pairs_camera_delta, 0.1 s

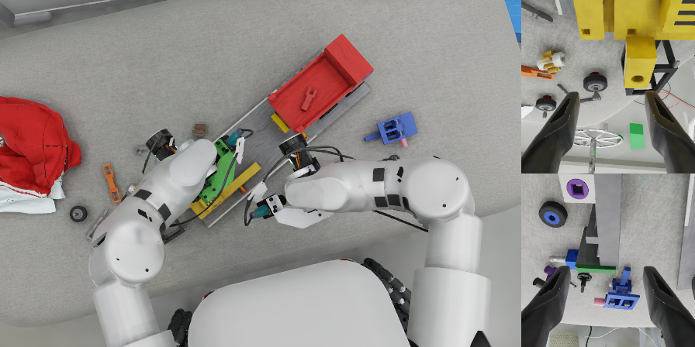R 99 9 937, 25 -10 96, -46 -88 3, 41. L -134 29 936, -30 32 90, 65 75 -5, 38. Camera 1023, 1 -9 -100

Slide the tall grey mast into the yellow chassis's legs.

R: position x=-1 y=+0 z=+4 rotation rx=+0.1 ry=+0.0 rz=-0.1 | L: position x=+0 y=+0 z=+0 grip=-1
